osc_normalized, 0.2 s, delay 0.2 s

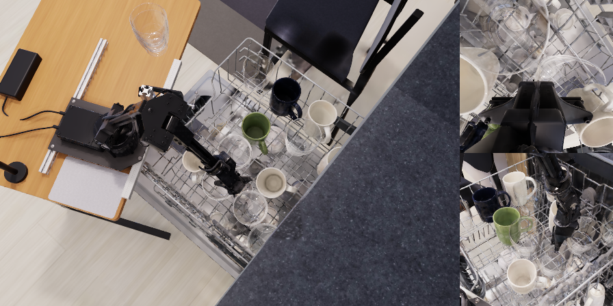R 304 4 86, 4 20 -98, -92 -39 -11, 4. Camera 366 -236 1118, -9 29 -95, 96 29 0

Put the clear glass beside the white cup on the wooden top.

[-0.045, -0.042, 0.225, -0.028, 0.004, 0.042, 1.00]
